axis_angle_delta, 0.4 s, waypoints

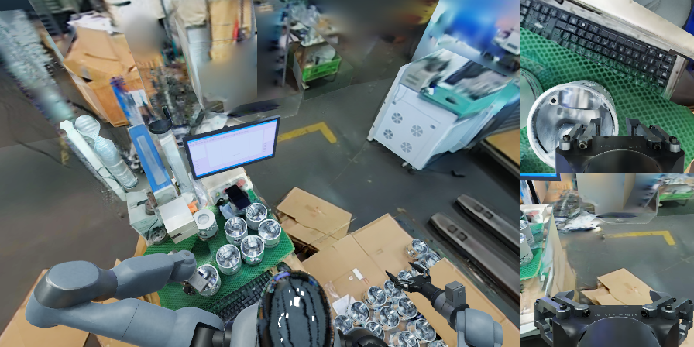R 299 -451 255, 75 30 -59, 37 -93 -1, 103. L 217 338 70, 0 0 -100, -85 52 0, 35. Camera -58 54 1234, 63 4 -78, 6 -100 0

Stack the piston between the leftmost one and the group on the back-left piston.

left position: 0.1 0.0 -0.6; rotation: -0.12 -0.60 0.79 0.2; gripper: 3.4
